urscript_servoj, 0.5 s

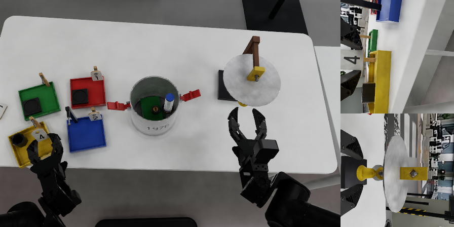R joints -22 -65 79 -108 -54 -30 -54, 491 -292 160, 97 -8 -21, -8 -100 -1, 47. L joints -35 55 -105 -99 -109 47 -74, 427 350 52, 79 41 -46, -47 88 -1, 35. Camera 168 21 962, 36 -9 -93, -2 -100 8
servoj([-0.3920, -1.1373, 1.3871, -1.8859, -0.9394, -0.5197, -0.9403]) # right
rq_move(113) # right
servoj([-0.6066, 0.9556, -1.8306, -1.7332, -1.8944, 0.8262, -1.2918]) # left
rq_move(149) # left

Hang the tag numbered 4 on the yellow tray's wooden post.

servoj([-0.3954, -1.1353, 1.3847, -1.8787, -0.9435, -0.5177, -0.9357]) # right
rq_move(116) # right
servoj([-0.6018, 0.9369, -1.8268, -1.6959, -1.9153, 0.8374, -1.3037]) # left
rq_move(255) # left
